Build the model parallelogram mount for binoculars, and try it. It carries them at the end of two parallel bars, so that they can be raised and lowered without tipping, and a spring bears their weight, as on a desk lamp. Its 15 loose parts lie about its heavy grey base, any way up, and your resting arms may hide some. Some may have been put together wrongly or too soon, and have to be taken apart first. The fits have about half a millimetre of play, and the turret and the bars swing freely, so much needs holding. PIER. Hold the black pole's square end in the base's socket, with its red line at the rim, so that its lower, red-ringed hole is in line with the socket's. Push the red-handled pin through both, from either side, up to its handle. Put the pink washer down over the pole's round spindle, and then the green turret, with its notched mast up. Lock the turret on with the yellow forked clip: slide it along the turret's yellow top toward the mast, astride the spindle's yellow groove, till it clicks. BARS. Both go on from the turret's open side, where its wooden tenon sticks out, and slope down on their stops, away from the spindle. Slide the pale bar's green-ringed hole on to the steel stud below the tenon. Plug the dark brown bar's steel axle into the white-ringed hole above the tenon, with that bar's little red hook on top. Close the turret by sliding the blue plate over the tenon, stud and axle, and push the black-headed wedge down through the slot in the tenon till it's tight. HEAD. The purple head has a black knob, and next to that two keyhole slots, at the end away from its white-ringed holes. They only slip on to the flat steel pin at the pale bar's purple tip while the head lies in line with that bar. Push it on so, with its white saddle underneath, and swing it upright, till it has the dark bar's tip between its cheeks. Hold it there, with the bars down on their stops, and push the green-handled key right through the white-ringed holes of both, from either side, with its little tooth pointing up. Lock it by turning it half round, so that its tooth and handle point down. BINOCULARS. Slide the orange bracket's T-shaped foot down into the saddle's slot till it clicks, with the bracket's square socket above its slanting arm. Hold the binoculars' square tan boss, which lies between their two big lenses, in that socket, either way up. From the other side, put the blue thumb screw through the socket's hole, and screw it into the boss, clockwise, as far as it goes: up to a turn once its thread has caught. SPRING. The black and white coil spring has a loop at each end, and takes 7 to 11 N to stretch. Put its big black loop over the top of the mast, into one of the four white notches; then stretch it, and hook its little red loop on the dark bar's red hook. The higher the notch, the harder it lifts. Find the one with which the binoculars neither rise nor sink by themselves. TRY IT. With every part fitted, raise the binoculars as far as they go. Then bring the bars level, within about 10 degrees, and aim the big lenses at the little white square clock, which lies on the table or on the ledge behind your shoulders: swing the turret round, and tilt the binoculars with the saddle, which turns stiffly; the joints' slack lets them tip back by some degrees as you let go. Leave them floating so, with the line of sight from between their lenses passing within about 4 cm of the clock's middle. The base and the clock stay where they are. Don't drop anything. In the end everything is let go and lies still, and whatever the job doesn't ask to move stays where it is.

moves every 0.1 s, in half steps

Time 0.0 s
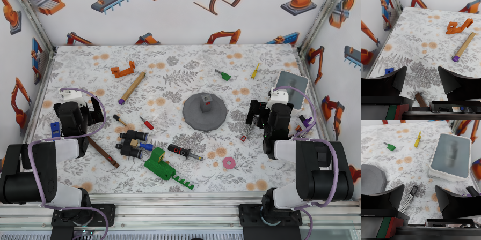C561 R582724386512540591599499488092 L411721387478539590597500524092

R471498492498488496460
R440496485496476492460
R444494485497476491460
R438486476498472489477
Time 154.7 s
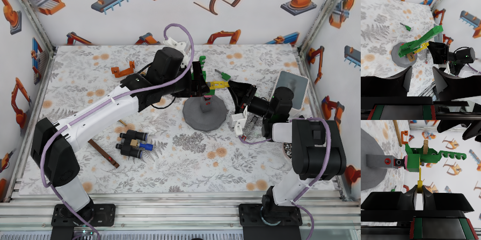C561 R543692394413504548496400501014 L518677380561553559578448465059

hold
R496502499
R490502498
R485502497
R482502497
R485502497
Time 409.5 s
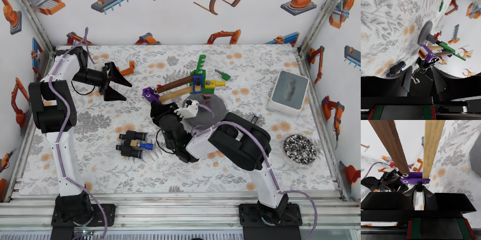C561 R479715389480512597550587499016 L454708397587548506543418537059

R504498498501498527490
R504496498501496530490
R504496498501496530490
R504496498501496530490
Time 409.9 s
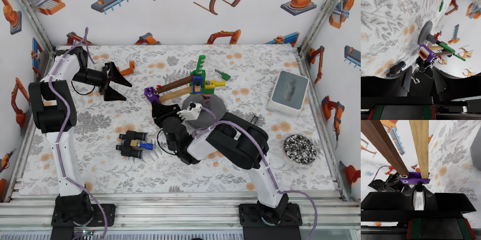C561 R480715389479509597539592500016 L454708397587548506543418537059

R504496498501496530490
R504496498501496530490
R504496498501496530490
R502496497501496530490
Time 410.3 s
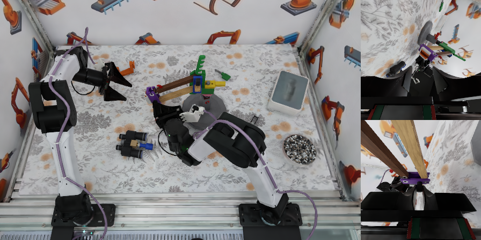C561 R480715390479506597527596500016 L454708397587548506543418537059

R502496497501496530490
R502496497501496530490
R503496495501496530490
R503496495501494530490
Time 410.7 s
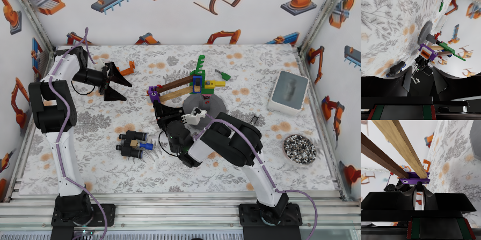C561 R481715390479504598515599500016 L454708397587548506543418537059

R501496496501494523490
R501494496501494516490
R501494496500494510490
R499496494500494507490
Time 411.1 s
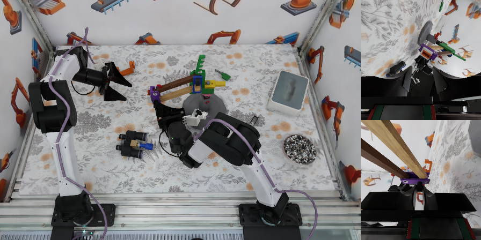C561 R481715390478502598508600500016 L454708397587548506543418537059

R499496494501494506490
R498496496501494506490
R498496496
R498496499
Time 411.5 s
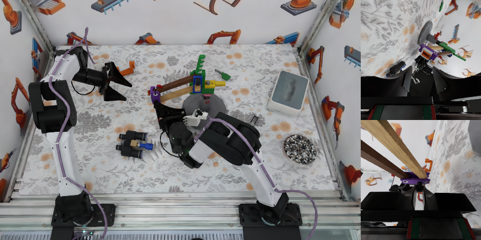C561 R481715390477502597507600500016 L454708397587548506543418537059

R498496499
R498496499
hold
hold
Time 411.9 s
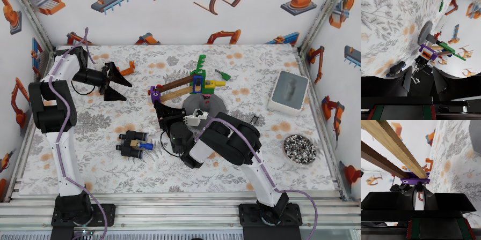C561 R481714389476502597506600500016 L454708397587548506543418537059

hold
L501500496514508500500
L503500492528516502500
L502498490539524503500
L502496487547526503500
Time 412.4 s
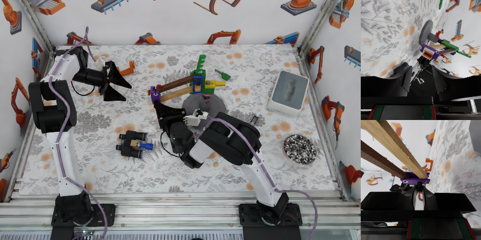C561 R481714389476502597506600500016 L454709397587548506546415525059

L503492485551530504500
L503488485554532503500
L501488484554532503500
L501488484551532504500
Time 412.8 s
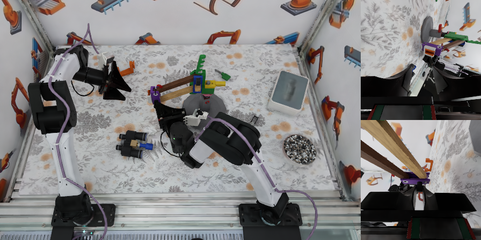C561 R481714389476502597506600500016 L454709396587549506549413497059

L499486484551532504500
L499484484551532504500
L499482487554532503500
L500482490554532503500
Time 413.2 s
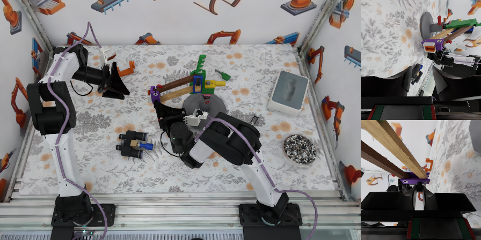C561 R481714389476502597506600500016 L453708395587548505548417470059

L499482492554532503500
L500482493552532502500
L502482494554532503500
L503480495554534503500
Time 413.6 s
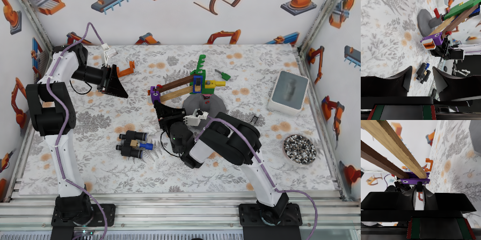C561 R481714389476502597506600500016 L452707394587548504543428446059

L507478497554534503500
L507478497554534503500
L508480499554532503500
L510480500557532503500
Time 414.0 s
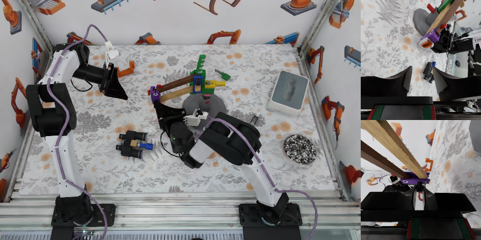C561 R481714389476502597506600500016 L453706394588548503534444424059

L514482500555532502500
L518488498554532503500
L526496498552532502500
L527502499552532502500
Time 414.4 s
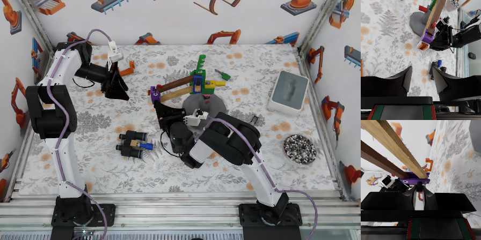C561 R481714389476502597506600500016 L456704394588548502521464409059

L531504505554530503500
L530504509552528502500
L525502510543522501500
L521500512538518502500
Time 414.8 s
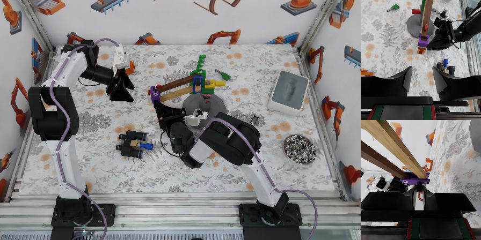C561 R481714389476502597506600500016 L461705394588548500510483402059

L518502510530514502500
L519502508528512502500
L520502507528512502500
L520502507528512502500
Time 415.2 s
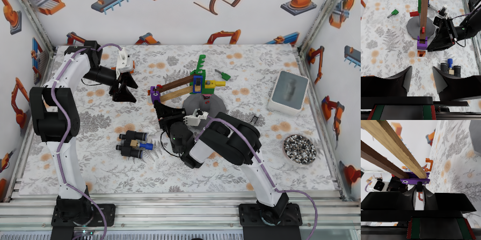C561 R481714389476502597506600500016 L463705394588548500504493400059

L516500509523510502500
L509500509518508503500
L505500506513504502500
L503500507510504502500
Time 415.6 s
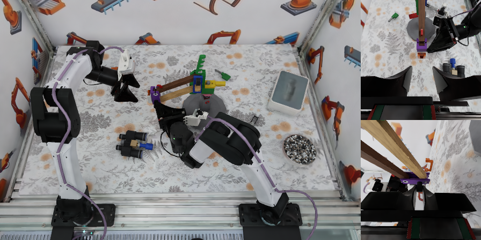C561 R481714389476502597506600500016 L465705395588548500501499400059

L502500504510502502500
L502500504508502503500
L502500504508502503500
L502498504506502502500
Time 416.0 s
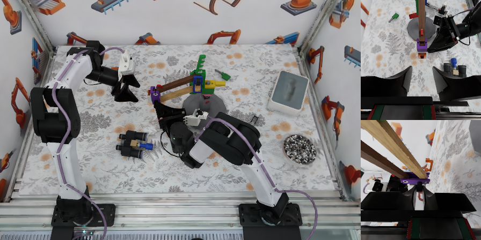C561 R481714389476502597506600500016 L465706395588548501501500400059

hold
hold
hold
hold
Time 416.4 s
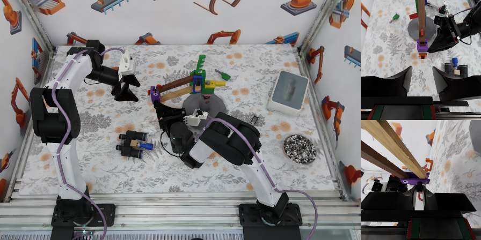C561 R481714389476502597506600500016 L465705396587548501500503400059

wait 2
L514508498
L529514496498498499500
L538516495497498498500
L537514499495496497500
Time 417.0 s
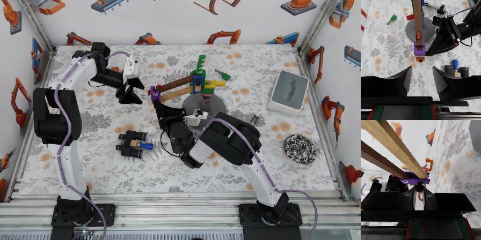C561 R481714389476502597506600500016 L470707394588548500498503400059

L529508508495494497500
L516504509495494497500
L514504508497494498500
L514506505495494497500
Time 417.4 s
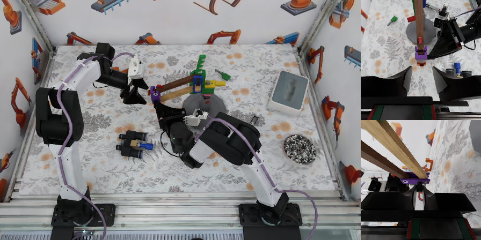C561 R481714389476502597506600500016 L472709395588548501499503400059

L513506502494496498500
L515504503496496499500
L515506503
L515508503496496499500
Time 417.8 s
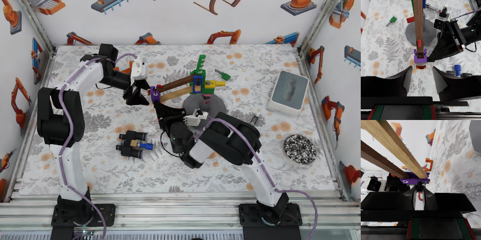C561 R481714389476502597506600500016 L475710394588547501499503400059

L510506502496496499500
L505502503496496499500
L500502503496496499500
L499502502496496499500
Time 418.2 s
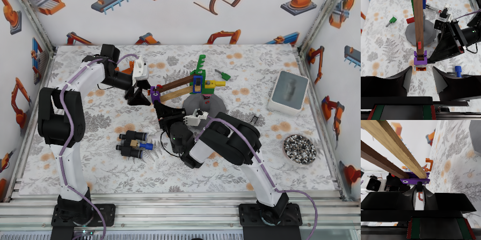C561 R481714389476502597506600500016 L476710395588547501499503400059

L499502502496496499500
L499502502496496499460
L499500502496496499460
L499500502497498500460
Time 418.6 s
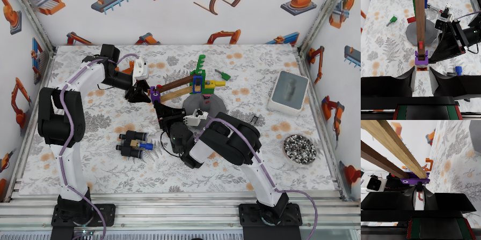C561 R481714389476502597506600500016 L476710395588547501500502400036

L501500498496498499464
L500500497497498498464
L501500498498498499464
L501498498
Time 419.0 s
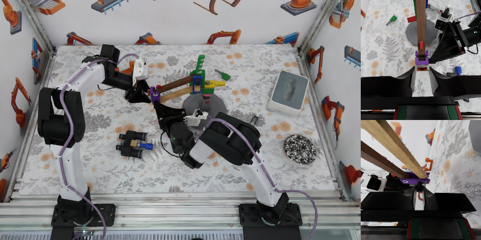C561 R481714389476502597506600500016 L476711395588547502501501400036

L500498500
hold
hold
R499498502500502500514
R499498502500502500514
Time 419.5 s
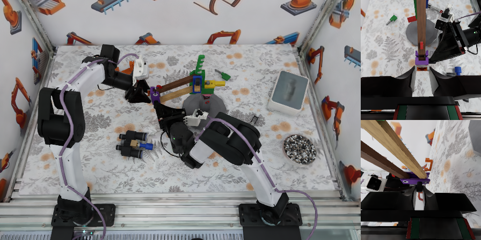C561 R481714389476502597506600500023 L476711395588548502502500400036

R499498502500502500513
L502496501
R496498499 L502496501
R496498499 L500496500
R496498499 L502496501
R503498495
R511498491 L502496501
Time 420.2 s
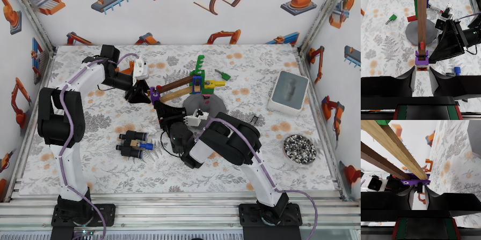C561 R482714390477502597506600500029 L476711395588548502502500400036

R519500484 L500496500
R527502479
R532506478
R532506478
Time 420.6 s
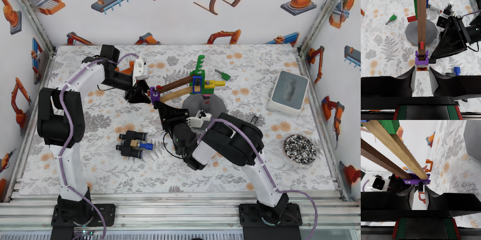C561 R484713388477501597506600500029 L476711394588548502502500400036

R531506480
R527504482
R525504486
R525504486
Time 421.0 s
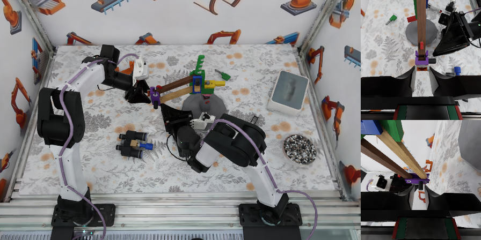C561 R487713386477501597505600500029 L476711394588548502502500400036

R525506486
R525506486
R518508488
R513508492
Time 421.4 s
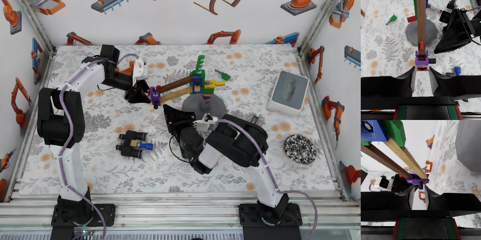C561 R490713384477501597505600500029 L476711394588548502502501400036

R509508494
R509508494
R509508494
R509510494
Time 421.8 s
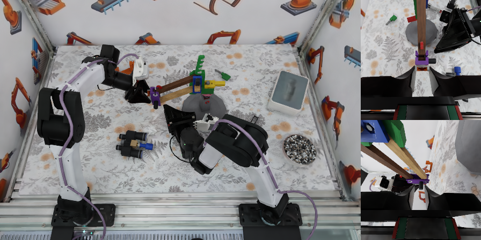C561 R490713384478501597505600500029 L476711394588548502502501400036

R506508495
R503504495
hold
hold
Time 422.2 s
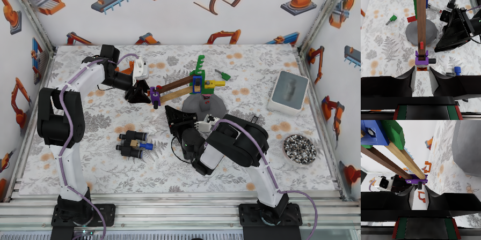C561 R491714384478502597506600500029 L476711394588548502502501400036

hold
hold
hold
hold
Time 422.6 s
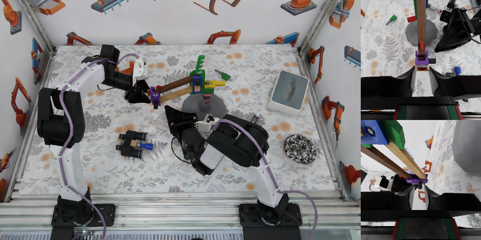C561 R491714384477502597506600500029 L476711394588548502502501400036

R522496486500496486523
R546492473502492472523
R565488467504490459514
R565488470506488450500
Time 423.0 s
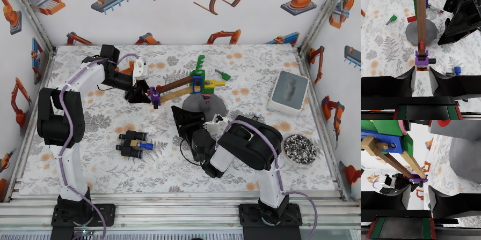C561 R498711380475503597512599500052 L476711395588548502502501400036

R561498472506486443500
R560510474503482436500
R560522476501482432500
R561530479499480431500
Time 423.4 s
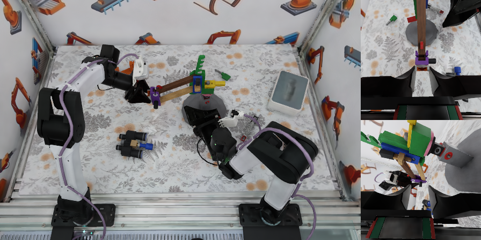C561 R512704376470503595534594508052 L476710395588547502502501400036

R559536482498478430500
R558542487495476431500
R557546491495474431500
R556550493495472431500
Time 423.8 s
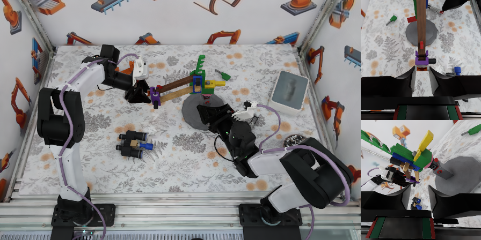C561 R524701377465506594555582515052 L476710395588547502502501400036

R554556496493470429500
R553556498492468431500
R550554506494464435500
R546544515496462439500
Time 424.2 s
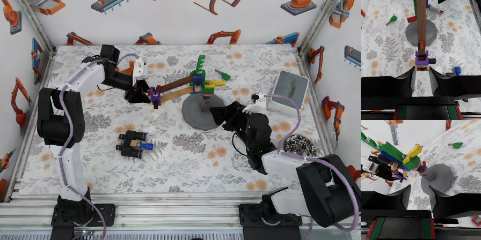C561 R536706378460518590574564520052 L476710395588547502502501400036

R541530529501460442500
R538522536506458446500
R538530546508456447500
R539542552505456447500
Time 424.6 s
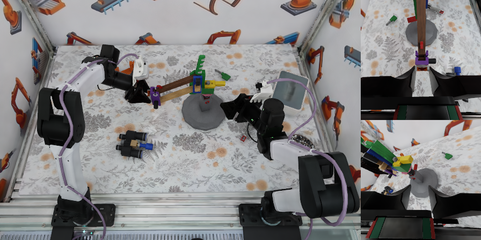C561 R546706386453523585583544534052 L476710395588547502502501400036

R535546558507456451500
R531542563509456455500
R520538548507464466500
R518540551507466469500
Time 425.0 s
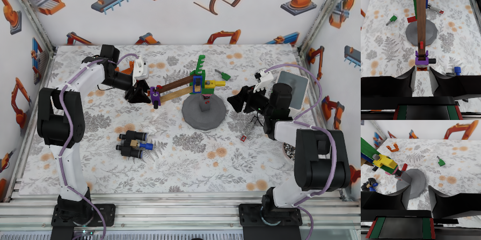C561 R552710395445528578583526549052 L476710395588547502502501400036

R516544557509466470500
R519544564509468472500
R519550567510470475500
R515554569510470478500
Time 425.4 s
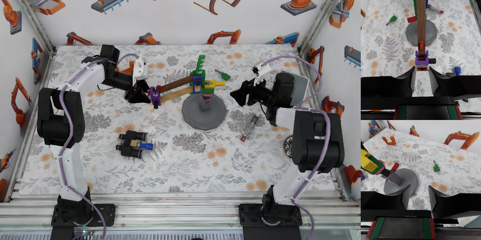C561 R556713406438529573578513561052 L476710395588547502502501400036

R516556575510470478500
R512562577512472479500
R510562570511474481500
R505560562509476484500
